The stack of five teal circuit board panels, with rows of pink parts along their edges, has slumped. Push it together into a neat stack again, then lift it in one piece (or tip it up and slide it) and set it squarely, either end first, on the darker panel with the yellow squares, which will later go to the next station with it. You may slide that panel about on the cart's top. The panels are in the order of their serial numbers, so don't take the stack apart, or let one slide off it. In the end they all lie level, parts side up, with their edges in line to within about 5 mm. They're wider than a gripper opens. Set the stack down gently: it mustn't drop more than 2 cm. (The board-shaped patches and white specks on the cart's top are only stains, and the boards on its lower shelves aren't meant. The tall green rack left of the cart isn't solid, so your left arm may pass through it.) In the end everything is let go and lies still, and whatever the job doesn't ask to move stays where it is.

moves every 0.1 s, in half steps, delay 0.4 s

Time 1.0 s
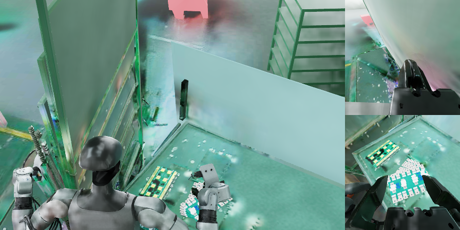C541 R529801495473568568594503534074e524785430 L403800523566542563570496429000e379801458

R512502490497492496500 L583508485489514508500
R513500492499492496500 L583512485487514508500
R514504489497492494500 L582516483488514510500e497470549
R514506487495492493500 L585516477485518507500
R514510487493494493500e502474489 L589510476487518504500
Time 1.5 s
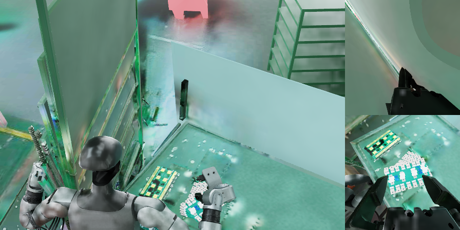C541 R532802491473573563593502538074e525781427 L420799522569547555564498423000e380800468

R514510487493494493500e504470487 L589510478487516504500
R510508490495494495500 L585514477485516507500e491448540
R511508494497492496500 L586514479487514506500e498446543
R513510492497492494500 L588516480487512504500
R514512489495494495500 L588516478486514502500
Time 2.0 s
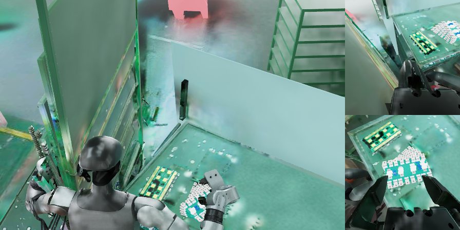C541 R535805488473578556590501543074e525778426 L439801519569557545555500416000e383794482

R512512490493494493500e503478495 L580522482485512507500
R512514490493494493500e504474497 L578522482487510508500e532436553
R511512492495492495500 L576524482488510510500e543446549
R509512494497494496500 L576528480486508511500
R511512494495494495500 L578530482487510508500
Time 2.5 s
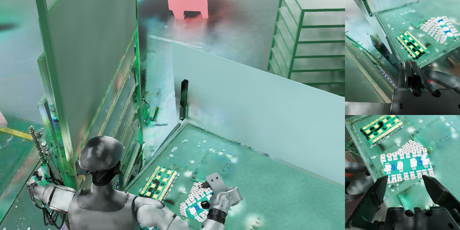C541 R537809485473582551588500548074e525775425 L457803515570563534545498411000e388785493

R509508494497496494500 L550516493495504505500
R508502499 L519502505e530516509
R504496501e502488500 L502494510e508510501
R504496499e502488500 L505486507
R502494502 L506484509
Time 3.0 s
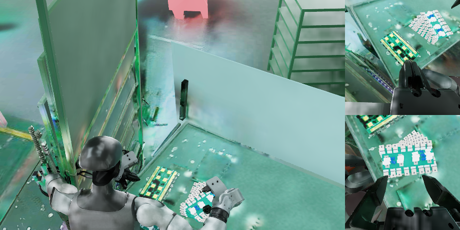C541 R538812484473584547586499551074e526772425 L472808511570568522537493407000e396780501

R503492506 L507486505
R503494504 L505490503
R500496502 L502492502
L502496502
hold
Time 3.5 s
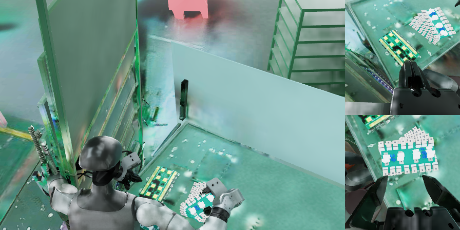C541 R539812484473585546585499552074e526771425 L472808512569569524538494408000e399781502

hold
hold
hold
R504508497496496499500 L527506493500508500500
R505516495493494497500 L556512484502516500500
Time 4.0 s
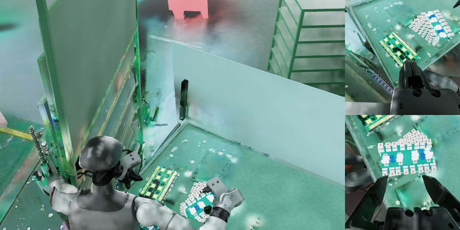C541 R539812484474584547585498552074e526771425 L473808512569568524538494408000e402782503

R506522491491494497500 L568520482504518501500
R506524489491494496500 L565526488504516509500
R508522490493494495500 L567528488502518514500
R508522490493492493500 L571530487501518518500e589498500
R507518493493494495500e503488506 L546528496502512514500e562506495
R505518493493494495500e503486506 L542528497502510514500
R505518493493496497500 L545522500504510513500
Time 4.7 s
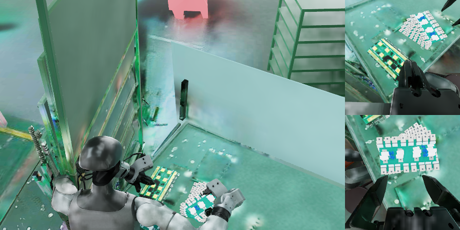C541 R540815483474587542583499555074e526770426 L487810507571569514524494403000e413782504

R503518493496496499500 L551524491502514514500
R505514493 L538526499501510514500
R503510495498498498500 L523520504502506510500
R504508497495498497500 L519518503501504506500
R504508497 L518516501503504504500
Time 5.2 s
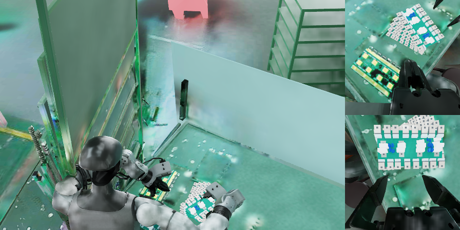C541 R541818481475590537581499559074e527769427 L499814503565576505512496401000e428780503

R504508497 L520512500503504504500
R503508495 L516510501503504504500
R504508497498498498500 L513510504
R504506497 L513510502503504504500
R503508495 L513508502505504503500
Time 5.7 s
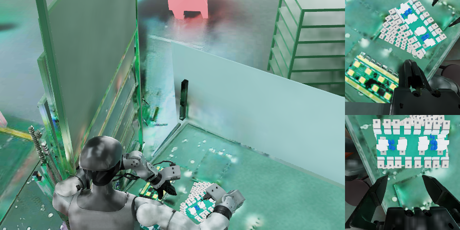C541 R541820481475590534580499560074e527769428 L505818502561579501508496400000e436777501

R503506495 L511508502505504503500
R502506498e501490504 L507508503
R502504498e501490504 L505504503
L503502504
hold
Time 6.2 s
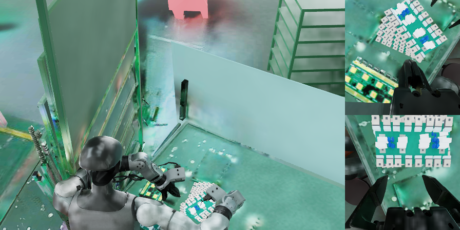C541 R542821480476591534579499561074e527769428 L508820501559580500505496400000e439776500

hold
hold
hold
hold
hold
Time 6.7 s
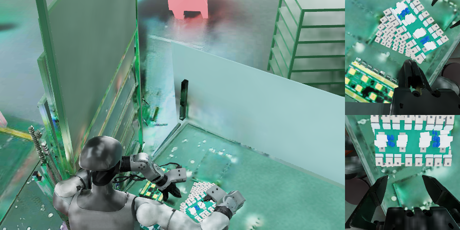C541 R542821480476591533579499561074e527768428 L508820501559581500505496400000e440776499

hold
R497524505500494500500 L504528501
R494546509500488500500 L508556501
R490550512498484498500 L511566502
R489544508496484499500 L511556502
R488528510496484499500 L513536502
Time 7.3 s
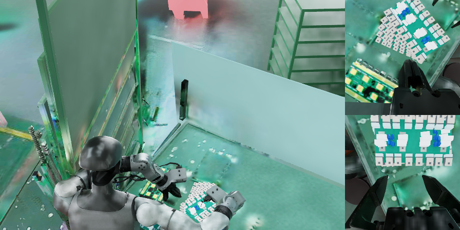C541 R541822481475591534579499561074e528769429 L508821501559581501505497400000e441777498

R487516517496484499500 L514526499
R491510516496478499500 L508514501
R495506519498472498500 L502508502
R500506522498466500500 L498506498
R498508525498462500500 L497506496
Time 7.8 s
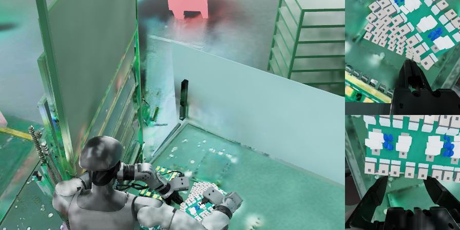C541 R539829486472591531571498571074e529773435 L512831501560580501505498400000e443781495

R499508529502462500500 L499504496
R496510523498462498500 L501504494
R492512522498464500500 L501502494
R489512520498468500500 L501500496
R490510512498480500500e498498533 L503498495
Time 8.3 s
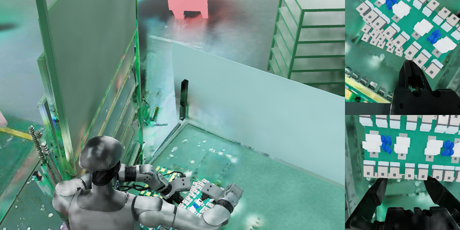C541 R539829494464590524551498586074e529777445 L512832501559581502506498400000e444781495

R485510507498488502500e499492518 L508496490497504496500
R479510506499492506500 L512494486495504495500
R479510506501494506500 L512494488497504496500
R479508506501494506500 L510494488
R482508503501494504500 L505494493
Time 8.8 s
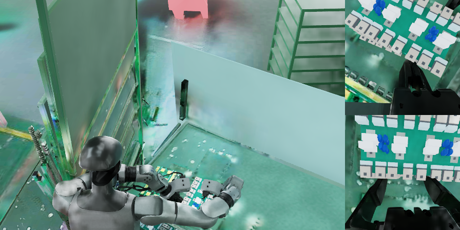C541 R539829497463591517538498593074e529779453 L511833501559581501506497400000e444781495

R486508501 L501492496
R490508500499496504500 L497490496499500496500
R493508497 L494492501
R495508495496498501500e501490504 L491494504500498500500
R497508492e502488502 L489496506
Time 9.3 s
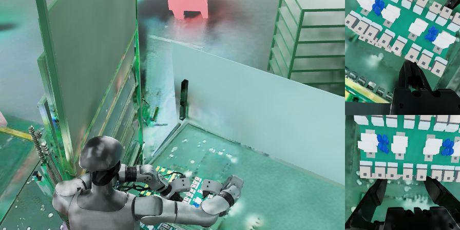C541 R539829497463591517537498593074e529778453 L511832501559581500505497400000e444781495

R495508493 L491498506
L493500505
R499498504 L494500503
R498498502 L496500503
R500496502 L495500505
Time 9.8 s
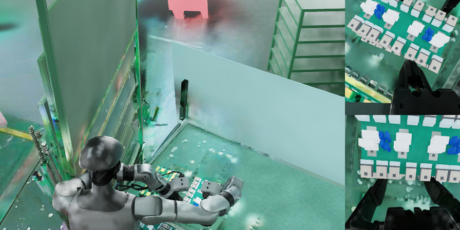C541 R539831496462591515536500593074e529777454 L511831501560580501504498400000e442781496

R500496502 L495500505
R498498502 L497500505
hold
hold
hold
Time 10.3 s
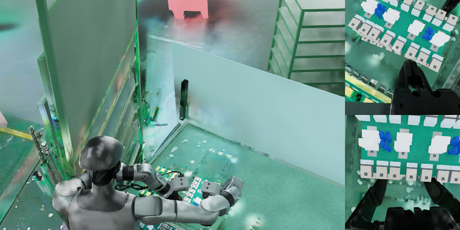C541 R539831496462591515536500593074e529777454 L510831501560580500504497400000e442781496

hold
R502498500500496500500 L488502490498498513500
R506498499500490500500 L476502480498496525500
R506500497500486500500 L481506471498498533500
R503506491498484500500 L490512465496502533500
R497506496498488500500 L500512480498500523500
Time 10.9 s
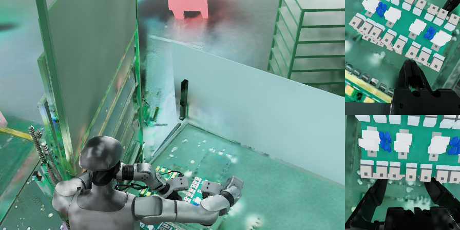C541 R539830497462591515535499594074e529777455 L509831501557582501506498400000e444780495

R495508505498492500500 L506512497498498511500
R492506510 L513508504
R490506512500496500500e498496513 L518502509
R491506508 L516500509504498497500
R489506506 L514500508503494495500
